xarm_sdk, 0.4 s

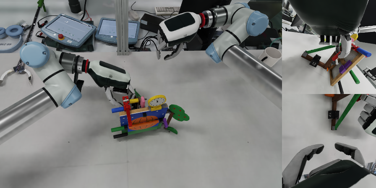R 721 -157 225, -22 38 -90, -15 90 42, 27, tips 25 109 203, 29 148 205, 11 102 144, -14 105 142, -31 108 141. L 537 3 151, -66 -30 -68, 36 -93 7, 18, tips -28 103 208, -31 136 210, -15 98 148, 10 103 143, 26 109 141. Camera 189 -13 804, 52 -6 -85, -5 -100 4
right.set_servo_cartesian([720.9, -156.7, 225.2, 155.1, -7.8, -166.8])
right.set_gripper_position(242)
right.move_thumb(25.3, 108.6, 203.4)
right.move_index(29.4, 147.8, 205.3)
right.move_middle(11.0, 102.3, 144.2)
right.move_ring(-14.0, 104.6, 142.2)
right.move_little(-31.4, 107.9, 141.2)
left.set_servo_cartesian([537.2, 3.4, 150.6, 174.5, 46.7, 17.1])
left.set_gripper_position(163)
left.move_thumb(-28.2, 102.9, 208.4)
left.move_index(-30.9, 135.7, 210.0)
left.move_middle(-14.5, 97.9, 148.0)
left.move_ring(9.8, 103.3, 143.4)
left.move_little(26.4, 108.6, 140.6)

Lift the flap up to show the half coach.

right.set_servo_cartesian([721.1, -156.8, 225.4, 155.1, -7.8, -166.8])
right.set_gripper_position(276)
right.move_thumb(25.1, 109.2, 203.0)
right.move_index(29.4, 147.2, 205.1)
right.move_ring(-14.0, 104.6, 142.1)
left.set_servo_cartesian([538.9, 5.6, 152.9, 174.6, 46.8, 17.2])
left.set_gripper_position(280)
left.move_thumb(-28.7, 101.5, 209.2)
left.move_index(-31.3, 138.4, 211.0)
left.move_middle(-14.5, 97.9, 147.9)
left.move_ring(9.7, 103.3, 143.1)
left.move_little(26.4, 108.6, 140.5)
